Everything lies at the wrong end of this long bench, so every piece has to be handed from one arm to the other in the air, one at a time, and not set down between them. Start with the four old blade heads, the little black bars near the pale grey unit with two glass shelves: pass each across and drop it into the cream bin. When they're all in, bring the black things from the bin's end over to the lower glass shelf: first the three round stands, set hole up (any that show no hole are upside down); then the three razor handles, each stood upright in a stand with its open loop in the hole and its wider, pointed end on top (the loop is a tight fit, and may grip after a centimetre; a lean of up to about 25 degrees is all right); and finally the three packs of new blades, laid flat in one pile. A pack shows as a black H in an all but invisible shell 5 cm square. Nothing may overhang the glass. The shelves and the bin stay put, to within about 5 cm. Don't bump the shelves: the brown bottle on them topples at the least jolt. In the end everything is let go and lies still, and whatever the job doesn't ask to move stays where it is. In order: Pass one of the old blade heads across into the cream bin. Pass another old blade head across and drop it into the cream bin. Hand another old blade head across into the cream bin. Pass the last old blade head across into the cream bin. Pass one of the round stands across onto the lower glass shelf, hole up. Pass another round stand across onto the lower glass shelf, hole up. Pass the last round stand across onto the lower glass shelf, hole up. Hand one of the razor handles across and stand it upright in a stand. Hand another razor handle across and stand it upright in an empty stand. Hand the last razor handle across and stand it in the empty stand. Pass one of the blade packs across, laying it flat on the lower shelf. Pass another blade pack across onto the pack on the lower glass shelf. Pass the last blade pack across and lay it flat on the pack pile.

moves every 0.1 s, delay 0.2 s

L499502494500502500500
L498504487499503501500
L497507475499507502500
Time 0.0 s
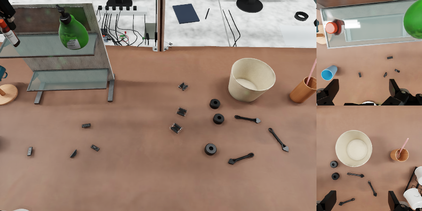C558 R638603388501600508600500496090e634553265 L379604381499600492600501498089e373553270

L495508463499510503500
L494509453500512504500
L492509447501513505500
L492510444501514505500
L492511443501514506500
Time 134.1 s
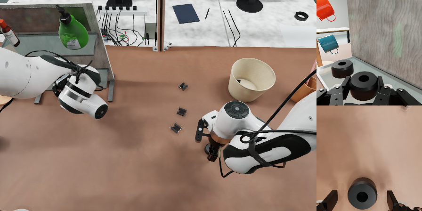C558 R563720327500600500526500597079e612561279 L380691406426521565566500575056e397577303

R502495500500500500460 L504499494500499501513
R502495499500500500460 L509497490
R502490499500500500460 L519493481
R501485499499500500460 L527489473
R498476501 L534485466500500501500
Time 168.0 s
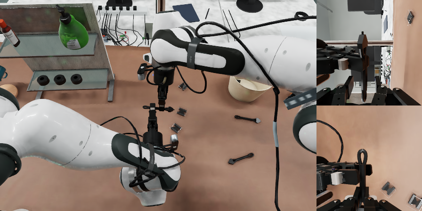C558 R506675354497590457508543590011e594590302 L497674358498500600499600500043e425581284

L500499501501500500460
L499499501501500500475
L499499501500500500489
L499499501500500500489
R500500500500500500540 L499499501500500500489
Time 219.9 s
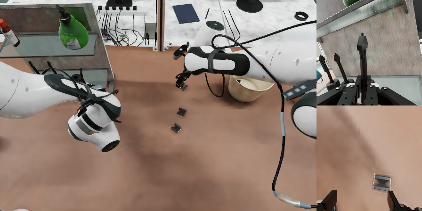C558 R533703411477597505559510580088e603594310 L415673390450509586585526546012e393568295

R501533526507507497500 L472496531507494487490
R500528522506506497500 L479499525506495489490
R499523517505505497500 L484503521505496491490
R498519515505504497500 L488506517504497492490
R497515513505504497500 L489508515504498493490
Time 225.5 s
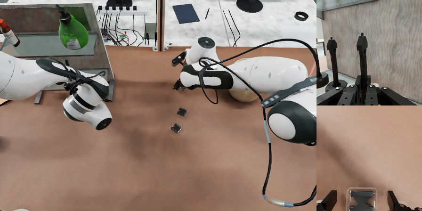C558 R534722421483597517569500573088e598608315 L399680408443510582582500557012e384576307

L500508500
L500508500
L500507499
L500507499
L500507499
L500507499
L500507499
L500507499
L500507499
R500501499499501500471 L499499499498500500540
R499501499499501500471 L499490499498500500540
R499501499499501500460 L499490499498500500540
R499500499500501500460 L499487499499500501532
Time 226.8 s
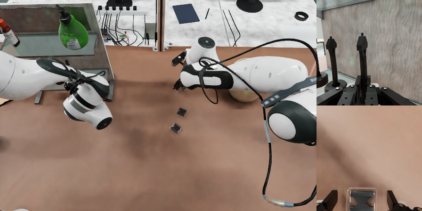C558 R534721421483597517569500573079e598608315 L400681409443510582582499557018e384577307

R499500499500501500460 L504485493500500502521
R499501499500501500460 L509483488500500502508
R499499496499501500460 L516482477
R500496494499502500460 L521480467e506486485
R500493490499503500490 L526478461500501503500e509484482
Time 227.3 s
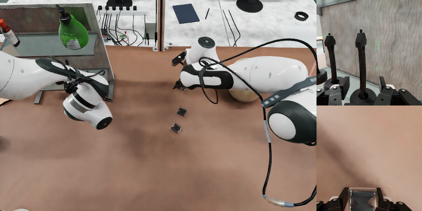C558 R534721421483597517569500572052e598608315 L401682408444512582582499557056e383577307

R501490485499504500490 L530476458501502504500
R501486480499505499490 L531477460501504504500
R501483476500506499490 L531476462501505504500
R499480472500508499490 L533476464501506504500
R500479469500509498490 L534474466502507504500
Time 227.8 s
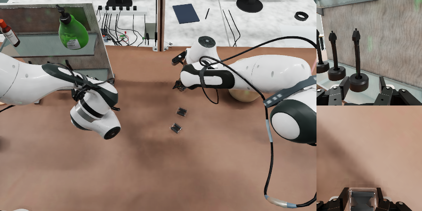C558 R534719419483597516572501570052e598604313 L413682398447515583584499554056e386576306

R500479468500510498490 L535473467502507504530
R501479469500511498490 L535473467502508504530
R500479470501512498490 L535473467502508504529
R499480471501512498490 L535473468503508505516e512484479
R497480472501513498490 L534473468503508505500e512485480
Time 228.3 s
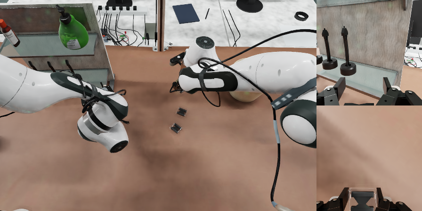C558 R531712410484597517578502562052e597595308 L427682389454517587589499547070e390575304

R496481472501513498490 L534475468503508505500
R495481473502513498490 L534478469502508504500
R495481474502513498490 L535480469502508504500
R495480475502513498490 L535480469502508504500
R495480475502513499490 L536481469502508505500
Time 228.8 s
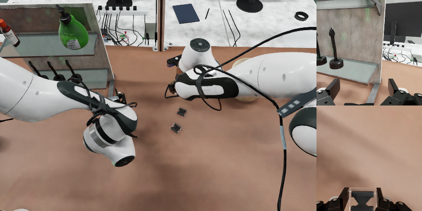C558 R526705399487597519587502549052e594586299 L445680379466518592594498535086e394574302

R495480475501513499490 L535483469502508505500
R496480475501513499490 L535484470502508504500
R496479474501513498490 L536485470502507504500
R496479474501513498490 L537486471502507504500
R496479473500513498490 L538486472502507504500
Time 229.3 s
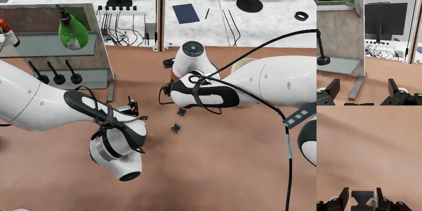C558 R521698390490597522594502534052e592580292 L461678369477520595597498524086e398574299

R496479472500513498490 L539487473502507504500
R496479473500513498490 L540487474502507504500
R496478473500513498490 L541488474502508503500
R495478473500513498490 L542488475502508503500
R495478474500513498490 L543488475502508503500
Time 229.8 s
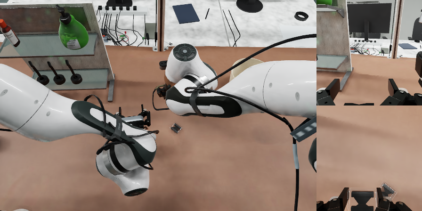C558 R516692381493597523598502521052e590576285 L474677361486521597599499514086e402574298

R495478474500513498490 L544488475503509503500
R495479475500513498490 L545488475503509503500
R496481477500511498490 L544489476503509503500
R498483481500510499490 L540489478503508503500
R500486486500508499490 L533489482503507503500
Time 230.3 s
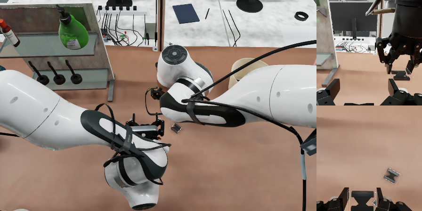C558 R511685371498597523600501504052e590572278 L491677351497523597600498503086e408577297

R502489490501506498490 L528490490503506502500
R503491492501505498490 L524491495503505502500
R503492493500504498490 L522492499503505503500
R503493493500504499490 L520493499502504503500
R503493494500503499490 L518494499502504503500
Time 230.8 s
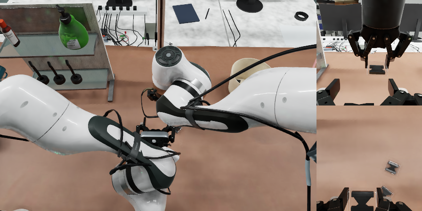C558 R509681367500597524600501497052e590571276 L501676347504523597600498497086e412579297

R503493495500503499490 L515494500502504502500
R503493494500503498490 L512493502503504502500
R503493494500503498490 L510493504503503503500
R502492494501503498490 L508493505503503503500
R502493496 L507493503503503503500
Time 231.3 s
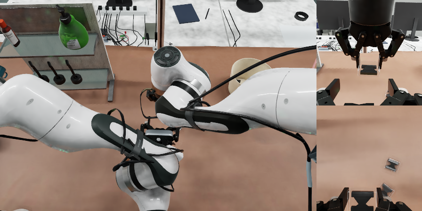C558 R509681365500597523600501494052e590570275 L506677348506524597600498494086e413582298

R503493497 L507492501503503503500
R504494498 L506492498503503503500
R504495499 L506491497503502503500
R504495499 L505491497503502503500
R504495498 L505491497503502503500
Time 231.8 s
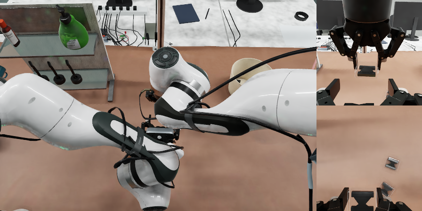C558 R508680364501597524600501492052e590570274 L506678350506524597600498494086e413582299

R504495498 L505491497503502503500
R504495498 L505490497503503502500
R504495498 L505490496503503502500
R504495498 L505490496503503502500
R503495498 L505490497504502502500
R502497498 L504490497504502502500
R501499499 L504490497504502502500
L504490497504502502500
L505490497504502502500
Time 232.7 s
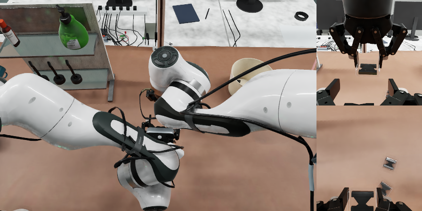C558 R509678364502597524600500491052e590570273 L506678350506524597600498494086e413583299

L505490497504502502500
L504490496503502502500
L503490497503502502500
L503490497503502502500
L503490498503502502500
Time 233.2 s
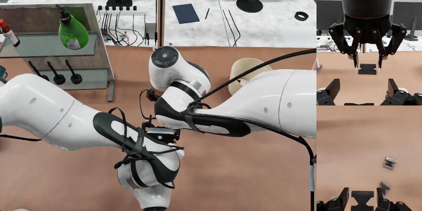C558 R509679364503597524600499491052e590569273 L507678350507523597600498493086e413583299

L503490498503502502500
L502490497503502502500
L502491497503502502500
L502491497503502502500
L502491497503502502500
L502491497503502502500
L502491497503502502500
L502491498503501502500
L501491499503501502500
L500491500
L499491501
L498491501
L498492501
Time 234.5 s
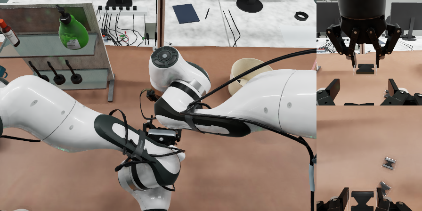C558 R509679364503597524600499491052e590569273 L508677349508522597600500492086e414582298

L498493501
L498494500
L498495500
L498496500
L498496500
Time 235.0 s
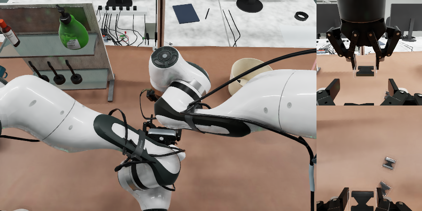C558 R509679364503597524600499491052e590569273 L508676349508521597600500491086e414582298

L498497506
L499497512
L500498517
L501499518
L502501516
L502503513
L502504511
L502504511
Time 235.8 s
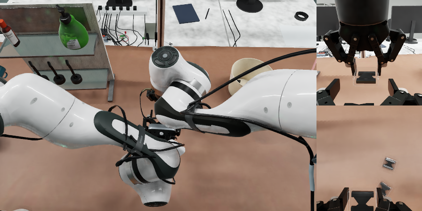C558 R509679364503597524600500491052e590569273 L508675354508519598600501492086e414582298

L502505511
L502505510
L502506507
L501506505
L501507503
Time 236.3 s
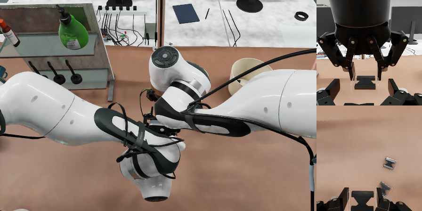C558 R509679364503597524600500491052e590569273 L508675358508519598600501492086e413583299

L501507502
L501507502
L501507502
L501507502
L501506502
L500505503
L500504502
L500503501
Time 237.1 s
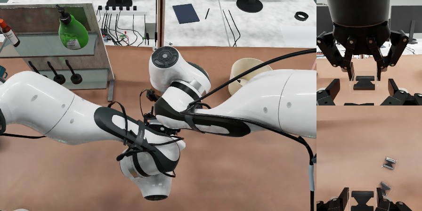C558 R509679364503597524600500491052e590570273 L509676358508520598600501491086e413583299

L501502499
L501501498
L501500498
L501500498
L501499498
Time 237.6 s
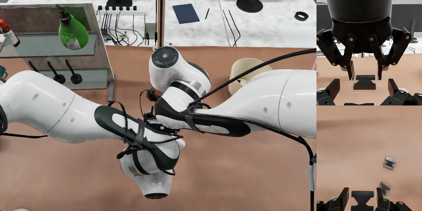C558 R509679364503597524600500491052e590570273 L508677359508520598600501492086e413583300

L501499498
L501499498
L501499498
L501500498
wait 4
L499500500500499500460
L499500501500499500460
L499499501500500500460
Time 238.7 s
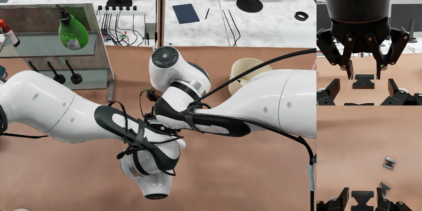C558 R509679364502597524600500491052e590570273 L509677359508521597600501491086e413583300

L499499500500500500460
L499499500500500500460
L500499499500500499460
R499499499500500500537 L500499499500500499460
R499499499500500500537 L500499499500500499460
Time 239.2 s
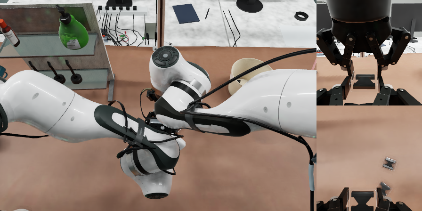C558 R510679364502597524600500491052e590570273 L509677359508521597600501492052e413584300

R499499499500500500537
R499499499500500500528
R500494499500500500516
R500489498
R503482497499501500500
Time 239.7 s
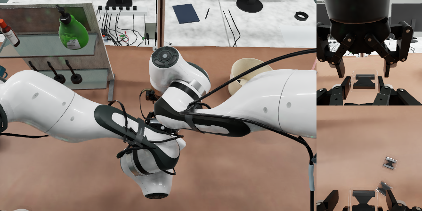C558 R509679364502597524600500492086e590569273 L509677359508521597600501492052e413584300

R507476496498502500500
R514484498496504500500 L492500503500498500490
R520493501495506500500 L486501506500497500490
R524506506495507500500 L474502511500494500490
R525515508495507499500 L463503514500492500490
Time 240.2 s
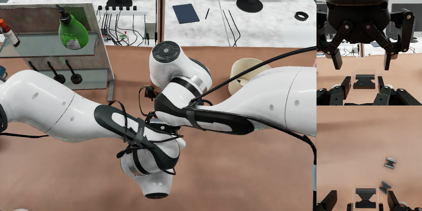C558 R508675364501597524600501490088e591568273 L509677359508521597600501492052e413584300

R524521508495506499500 L454504516500490500490
R521525507495506499500 L447504517501488500490
R519526507495506499500 L445502516501488500490
R518526508496506500500 L445500515501488501490
R517526509496506500500 L445498515502488501490
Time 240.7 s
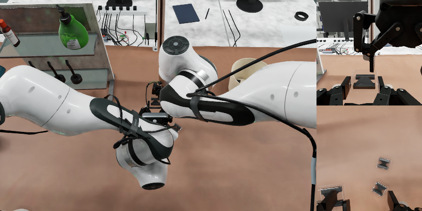C558 R516679368502598518598502482088e592569275 L498679367499522598600500501052e409584303

R516525510496505501500 L444495516502488501490
R515525510496505501500 L444494516503488501490
R515525511497505501500 L443493515503489501490
R515524511497506501500 L443493515503489501490
R514524511497506501500 L443493514502489501490
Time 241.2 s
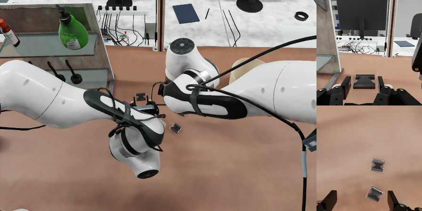C558 R521687371502599513597501475088e591572279 L483682374487523597599500513052e405584305

R514524511497506501500 L443492514502488501490
R513524511496505501500 L443492515502488501490
R513525512496505501500 L444492515503488501490
R512525513497505501500 L444493515503489502490
R510526513497505501500 L445493515503489502490
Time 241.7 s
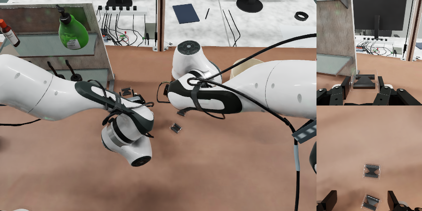C558 R527695374502600509595501468088e590575283 L466683382475523594597500526052e400582307

R509527512497505501500 L445493515502489502490
R508527511497505501500 L446492516502489501490
R507528511497505501500 L447492518502490501490
R506528510498504501500 L449492520502491501490
R505529509498504500500 L451493521502491501490
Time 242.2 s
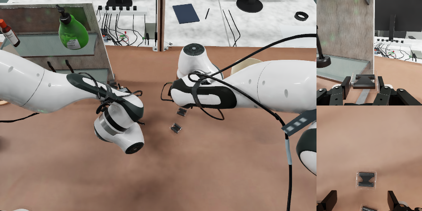C558 R532705378501600504592501461088e589580289 L448685391462522590592500538052e395582309

R504528508498503500500 L455494523502493500490
R502525506498503500500 L462494524501494500490
R500520506 L471493521501496500490
R499516505 L477494518502497500490
R499512504 L482496515
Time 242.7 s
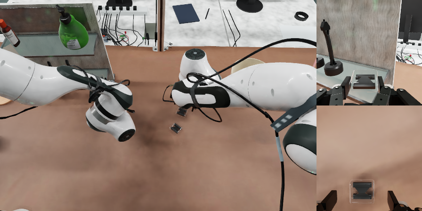C558 R535715380500600501590500457088e588585293 L431686400453521586588501548052e390582310

R499509503499501500500 L486498513
R499508502 L488499512501499500490
R500507502 L490500511
R500506502 L493499509
R500506502 L495502507
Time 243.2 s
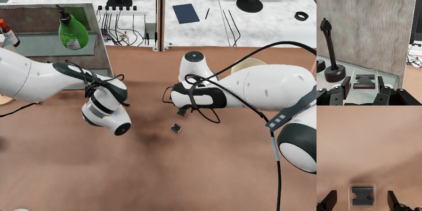C558 R535718380500600500590500456088e587587295 L425687405451520585587501550052e388583311

R500506502 L496505505
R500506502500501501500 L497507505e499508507
R500507502 L497509505e499510508
R500506502 L497507504
R501505501 L497504503
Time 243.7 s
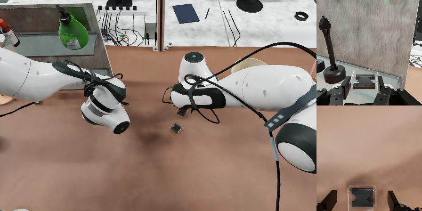C558 R535720380500600500590500456088e587588295 L424688406451520585587501550052e387583312

R501504501 L498500503
R501503501 L499498503
R500503501 L499497502
R500503501 L499497502
R500502501 L499497502
R500502501 L499497502
L499497502
L499498501
hold
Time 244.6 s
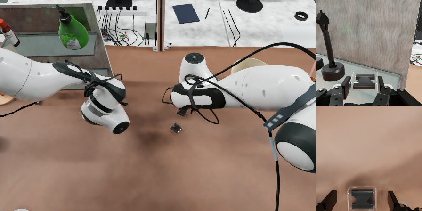C558 R535721381500600500589500455088e587589296 L423690407451521585587501550052e387585313

hold
hold
hold
hold
hold
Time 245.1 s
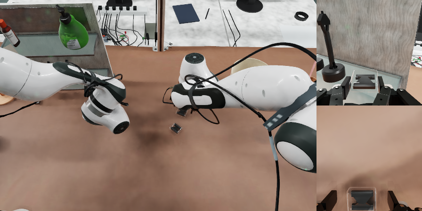C558 R535721381500600500589500455088e587589296 L423689407451520585586500550052e387585313

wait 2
R500500499500499499471 L501503500
R500500499500498499471 L502506499
R500500499500498499460 L502506499
R501500499500498499460 L502505500
R501500500500499499460 L502503500501500501533
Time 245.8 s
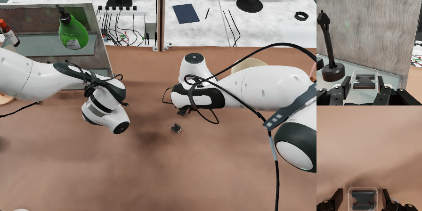C558 R534721381499600500590501456064e587589296 L423690407451520585586500550052e387585314

R501500500499499499460 L502500500501500501533
R501497499500499499460 L502500500501500501533
R502495499499499499460 L502499500501500500524e498503502
R502491499 L505498494500500500512e499501501
R502488498 L508497488
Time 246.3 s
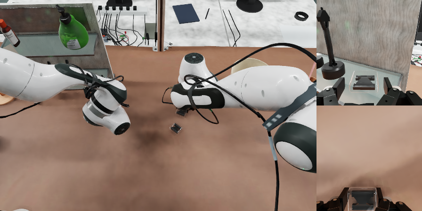C558 R534721381499600500590501457052e587589296 L423691407450519585586500551078e387586314

R502483496499498499490 L513494477
R502479494 L515492468
R501475492499497498490 L519490460499500501500
R501471489498497498490 L522489456499501501500
R499469487498495498490 L526488456499503501500
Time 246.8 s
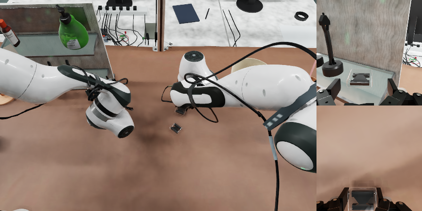C558 R533719382498600501591502458052e587589296 L429689402451519585587499550084e388587314

R498468486499495497490 L528487457499505501500
R496469484499494497490 L529486460499507501500
R496471483500494496490 L529485462500508501500
R496472483500493496490 L528484464500508501500e509483484
R496474483500493495490 L529484464500508502500e509484485
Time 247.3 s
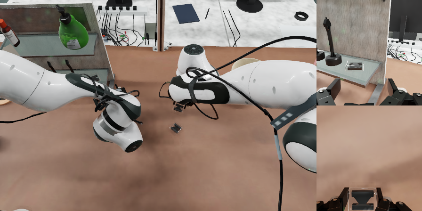C558 R529710380496600500593504462052e588585294 L443687389457520588590499544084e392585312

R497474483500493495490 L530485465500509502500
R497474483501493495490 L531487466500509502500
R497474484501493495490 L532487467500510503500
R497473484501493494490 L532486467500510503500
R497473484501493494490 L533486467500510504500
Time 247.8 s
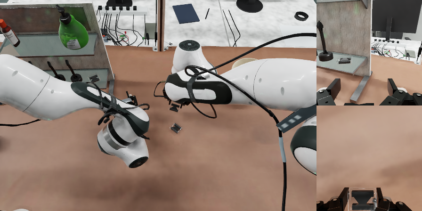C558 R523703376495600499595504469052e589582291 L457684378467521592594498534084e396584310

R497473485501493494490 L533485468500511504500
R497474486501493495490 L533485469501511504500
R497474486501493495490 L533485469501511504500
R498474486502493495490 L534485470501512504500
R498474486502493494490 L535485470501512505500
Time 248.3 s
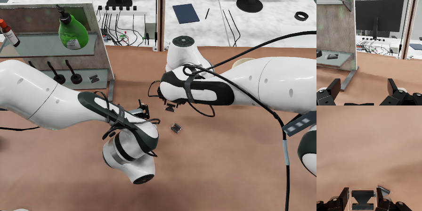C558 R517695372495600498597504476052e589579288 L472682367478522595597497523084e401583307

R498474486502493494490 L536485470501512505500
R498474486502493494490 L537486470501512504500
R499476488502493494490 L538486471501512504500
R500477489502494494490 L539487472501512504500
R502480490502495494490 L538488474501511504500
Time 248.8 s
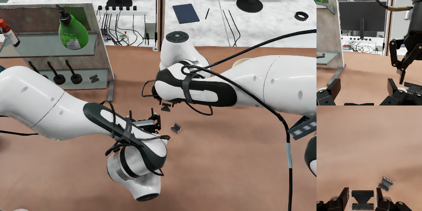C558 R511688368495600498598505483052e589577286 L486679356490522597599497511084e406583304

R503482492502495495490 L536490477501510504500
R506485493502496495490 L530492481500509503500
R508487494502497494490 L527495489500508503500
R509489495502498494490 L524498495499507503500
R509490496502498494490 L521501499499506504500
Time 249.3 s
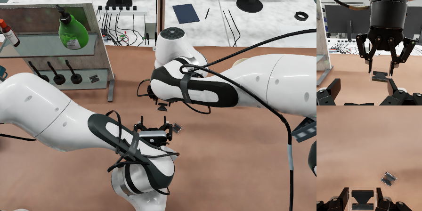C558 R508683365495600498599505488052e589576284 L499675347501520598600497500084e410583301

R510490496502498494490 L519503500498506504500
R510491496502498494490 L517505499498505504500
R510491496502498494490 L514507502499504503500
R510491496502498494490 L511507504499504503500
R510491496503498494490 L509509507499503503500
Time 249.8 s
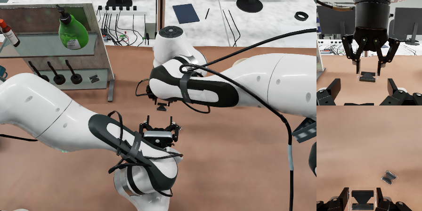C558 R507682364495600498599505489052e589576284 L504673347505520598600498495084e411583301

R510491497503498494490 L507509508499503504500
R510491497503498495490 L506508506499503504500
R511492497502499495490 L506507503498503504500
R512492498502499495490 L506506500498502504500
R512493498502499495490 L505505499499502503500
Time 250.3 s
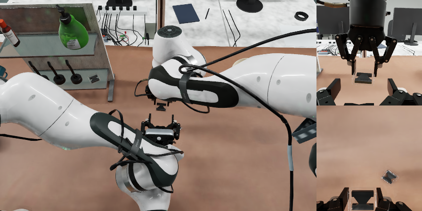C558 R506681364495600498599504491052e589576284 L506674349507519598600497494084e411584301

R512493498502499495490 L504506499499502503500
R512493498502499495490 L504506499499502503500
R512493498502499495490 L504506499499502503500
R512493498502499495490 L504506499499502503500
R510493497502500495490 L504505499499502503500
R508495497501501496490 L504505499499502503500
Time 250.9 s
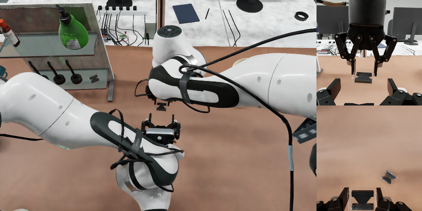C558 R507681364496600498600503492052e589576284 L506674349507520598600498494084e411584302

R505498497501502498490 L504505499499502503500
R504501498 L504504499499502503500
R503502499 L504504499499502503500
R503502499 L504504499499502503500
R503502499 L503504499499502502500
